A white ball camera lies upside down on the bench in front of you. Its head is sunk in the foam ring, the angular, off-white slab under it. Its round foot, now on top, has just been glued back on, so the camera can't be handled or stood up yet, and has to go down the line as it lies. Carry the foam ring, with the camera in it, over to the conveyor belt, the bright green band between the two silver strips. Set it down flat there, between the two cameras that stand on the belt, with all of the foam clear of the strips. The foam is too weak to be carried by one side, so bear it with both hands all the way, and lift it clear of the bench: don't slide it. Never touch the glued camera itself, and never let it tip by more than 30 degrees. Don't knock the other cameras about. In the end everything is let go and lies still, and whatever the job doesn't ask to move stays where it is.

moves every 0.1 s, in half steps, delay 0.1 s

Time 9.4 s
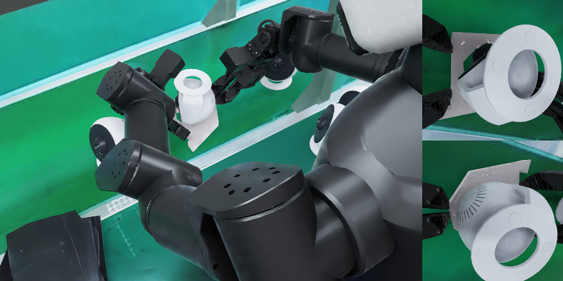C551 R504739474446584501443463573003e597655416 L482740451531587537577500436057e488651351

R471496462495494505500 L538480524507506495500
R469496461497494504500 L538480524507506495500
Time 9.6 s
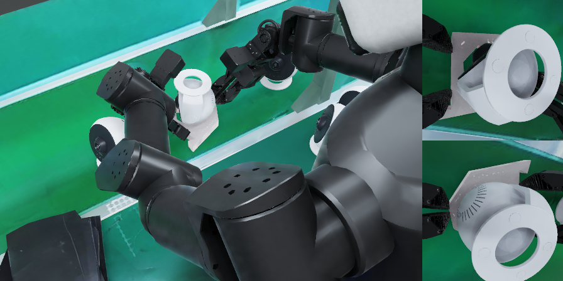C551 R504739474446584501443463573002e597656416 L482740451531587537577500436057e488651351

R469496461497492505500 L538480524507506493500
R469496461497492505500 L538480524507506493500
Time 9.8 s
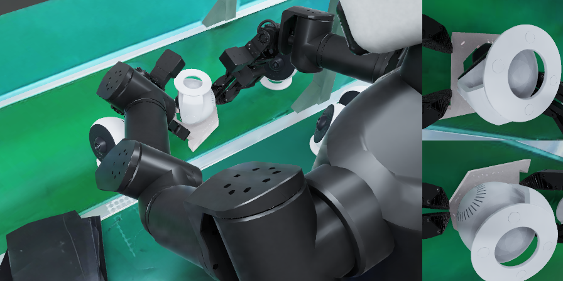C551 R504739474446584501443463573002e597656416 L482740451531587537577500436057e488651351

R471496462495492505500 L538480524507506495500
R469496461495492505500 L538480524507506495500
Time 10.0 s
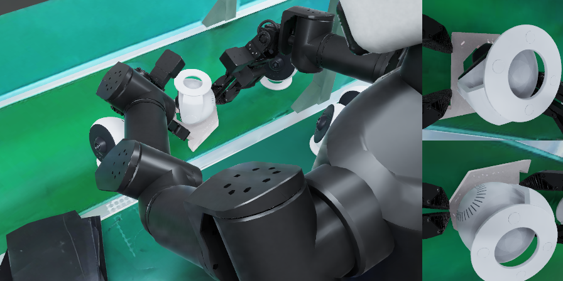C551 R504739474446584501443463573002e597656416 L482740451531587537577500436057e488651351

R469496461495492505500 L538480524507506495500
R469496461495492505500 L538480524507506495500
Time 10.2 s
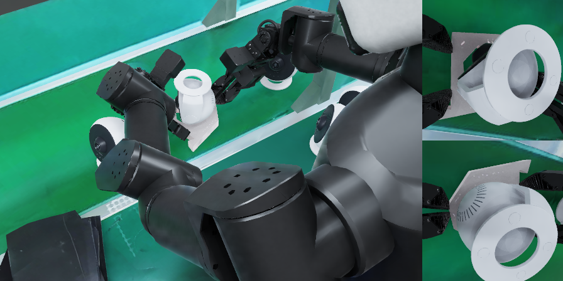C551 R504739474446584501443463573002e597655416 L482740451531587537577500436057e488651351

R469496461495492505500 L538480524507506495500
R469496461497492505500 L538480524507506493500
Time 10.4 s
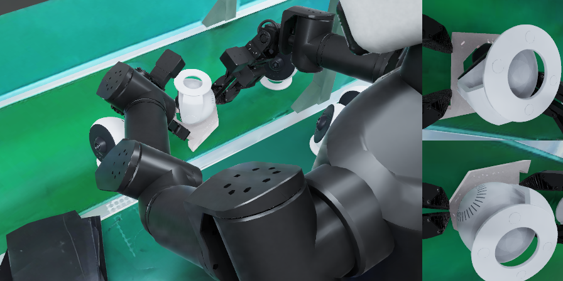C551 R504739474446584501443463573002e597655416 L482740451531587537577500436057e488651351

R469496461497492505500 L538480524507506493500
R469496461497492505500 L536480524507506495500
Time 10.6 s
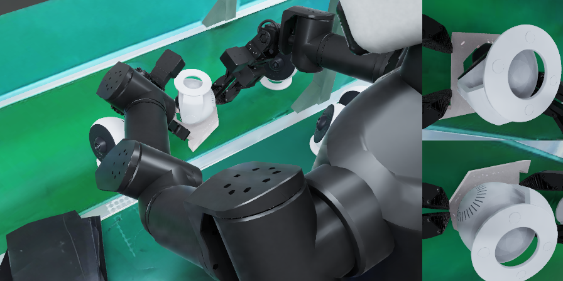C551 R504739474446584501443463573002e597655416 L482740451531587537576500436057e488651351

R471496462495492505500 L536480524507506495500
R471496462495492505500 L538480524507506495500
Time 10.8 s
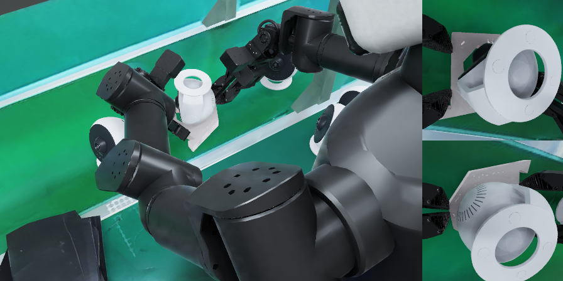C551 R504739474446584501443463573002e597655416 L482740451531587537576500436057e488651351

R474496466497494504500 L533484519507506495500
R479498471497496504500 L527486516505504495500
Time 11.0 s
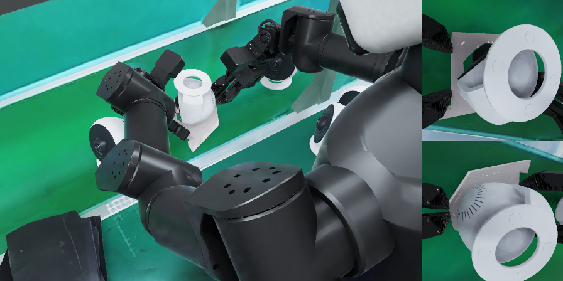C551 R504739474446584501443463573002e597656416 L482740451531587538576501436057e488651351

R488500479498496502500 L519490508505502497500
R496502489498498502500 L510496502502502498500
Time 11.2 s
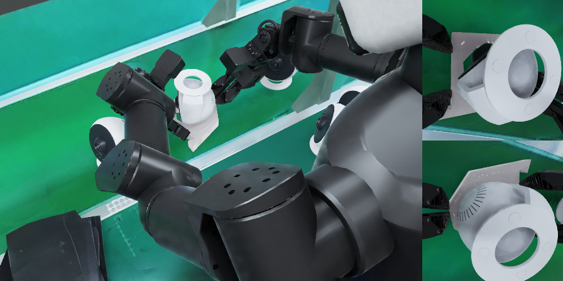C551 R504739474446584501443463573002e597656416 L483740451531587538577501436057e488651351

R501500494498500500500 L503498496e487498493
R508500500499502496500 L498498491500500498500
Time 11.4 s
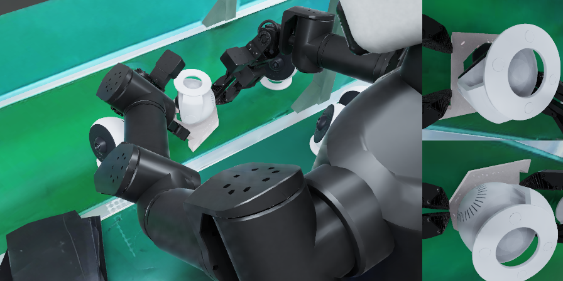C551 R505739474446584501443463574002e598656416 L483740450532586539577500436057e486652350

R514492493503502496500 L491484486
R520482484 L489472482
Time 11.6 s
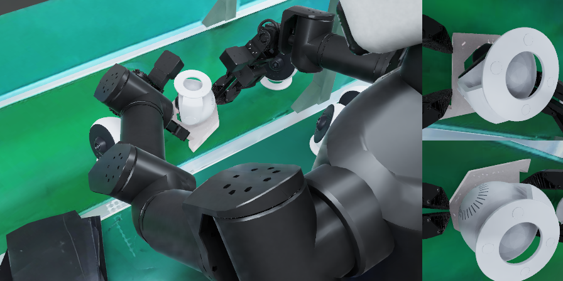C551 R506738474447585502444463574002e600657416 L482738449532587538576501436057e484652348

R529468469502504500500e576528489 L489454471
R535454466502506500500e585526484 L491438465
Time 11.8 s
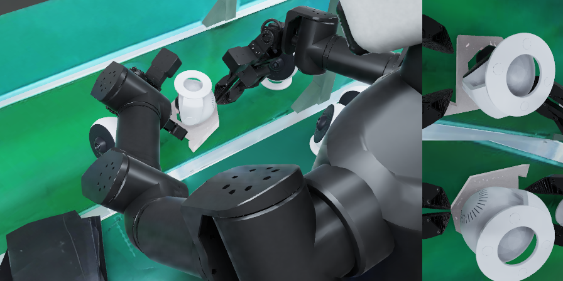C551 R509735472447585504446463575002e607660414 L481734447532587538577500436056e481653344

R541442457502502500527 L494424458
R544436456502502500527 L499418453
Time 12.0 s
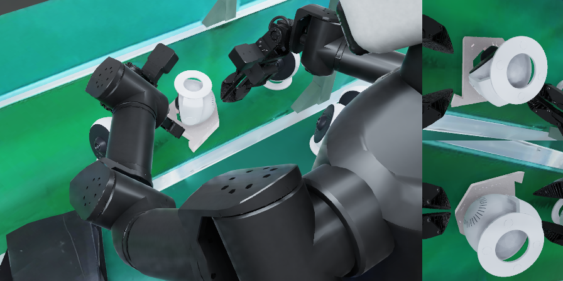C551 R513729467448585504446463576009e615662413 L480727442532587538577500436056e476654338

R540440465502502500536 L505428452
R531446467502500502523 L509440453
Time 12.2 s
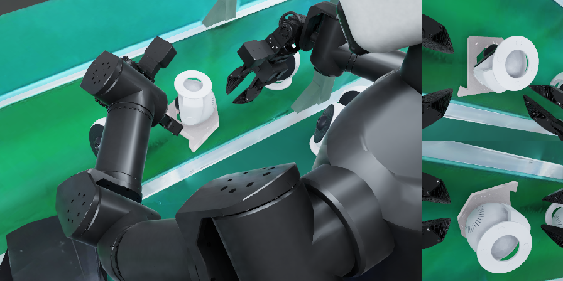C551 R517723464448585505447463576031e622663411 L480719438532587538577501436056e472654332

R522464480500500502514 L511462465
R515476489500500500505 L509478477
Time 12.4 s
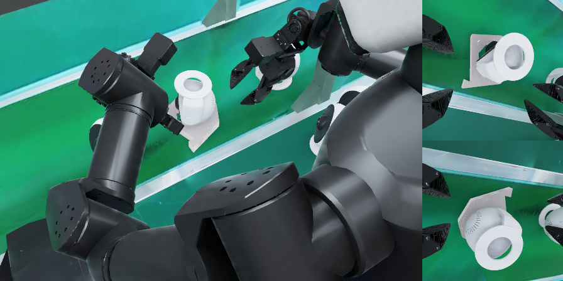C551 R520719461447585505447462576044e625663410 L481714434532587539576501436056e470654329

R507490495 L505492487
R502496500 L501498494
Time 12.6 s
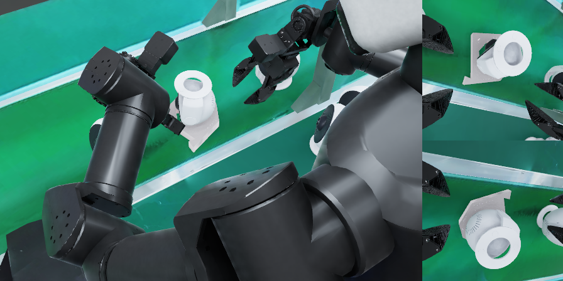C551 R520718461448585505446462576044e626663410 L481713433532587539576501435056e470654328

hold
hold
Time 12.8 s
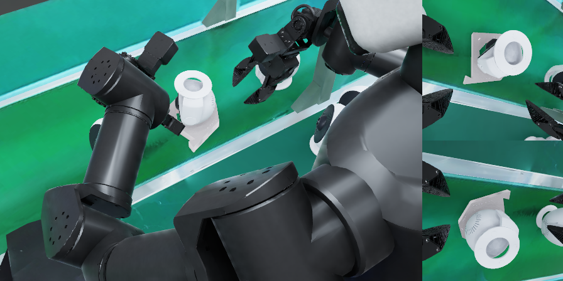C551 R520717461448585505447462576044e626663410 L481713432532587538576501435056e469654327

hold
hold
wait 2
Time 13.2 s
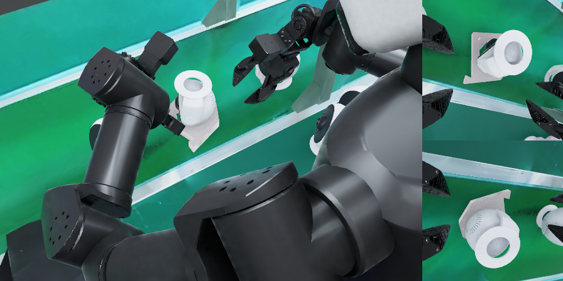C551 R520717461448585505447462576044e626663410 L481713432532587538576501435056e469654327

hold
hold
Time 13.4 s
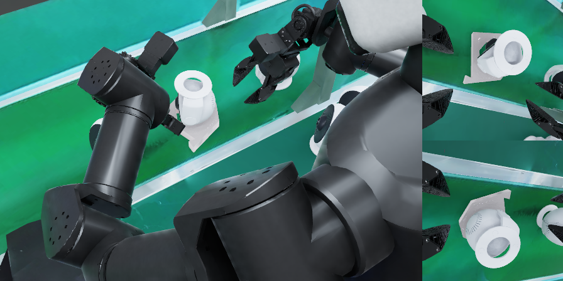C551 R520718461448585505447462576044e626663410 L481713432532587538576501435056e469654327

hold
hold
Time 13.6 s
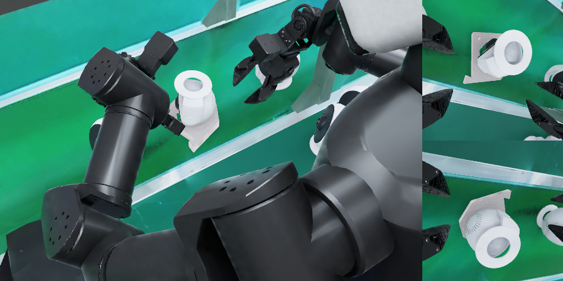C551 R520718461448585505447462576044e626663410 L481713432532587538576501435056e469654327

hold
hold
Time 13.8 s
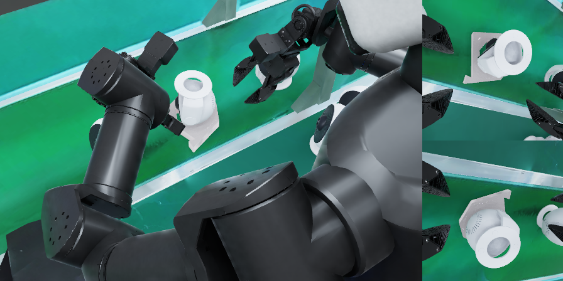C551 R520718461448585505447462576044e626663410 L481713432532587538576501435056e469654327

hold
hold
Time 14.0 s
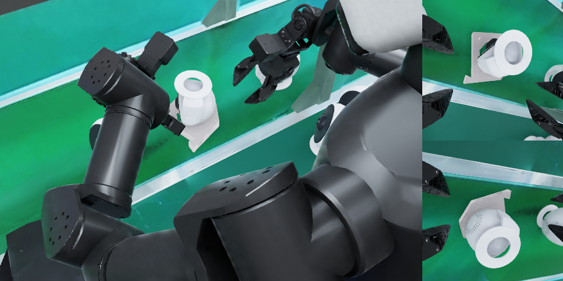C551 R520718461448585505447462576044e626663410 L481713432532587538576501435056e469654327

hold
hold
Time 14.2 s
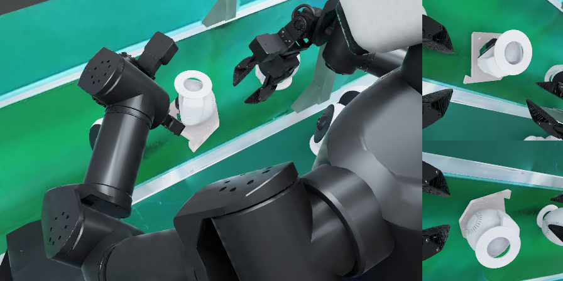C551 R520718461448585505447462576044e626663410 L481713432532587538576501435056e469654327

done
